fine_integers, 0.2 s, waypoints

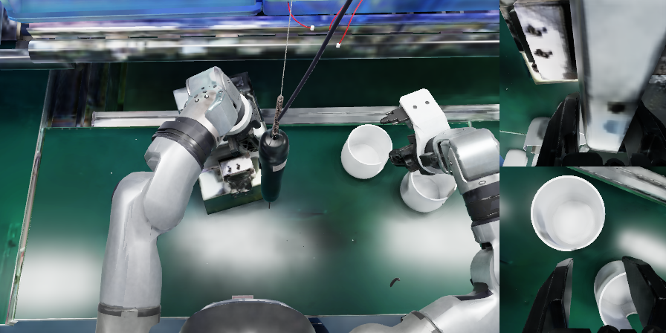R 335 -251 118, 38 16 -91, 38 -92 0, 39. L 359 -6 121, 5 -32 -95, 97 23 -2, 27. Camera 15 1 868, 37 0 -93, -1 -100 0
33529,-25104,11777,-29315,-5803,-6350,3921,35899,-634,12067,17869,22597,-3197,2706

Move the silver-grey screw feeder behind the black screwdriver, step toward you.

33481,-25110,11696,-29348,-5729,-6292,4038,34075,-3016,12467,19749,21102,-3869,0
